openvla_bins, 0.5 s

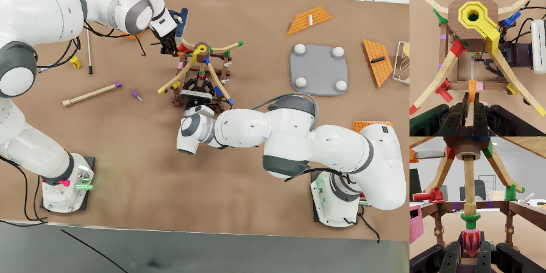R -12 -260 1284, 17 -91 37, 99 16 -5, 26. L -114 -324 1162, 25 39 89, -17 92 -35, 11. Camera 1205, 2 -35 -94

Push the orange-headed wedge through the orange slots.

128 123 123 132 129 128 0 128 128 128 128 128 128 0
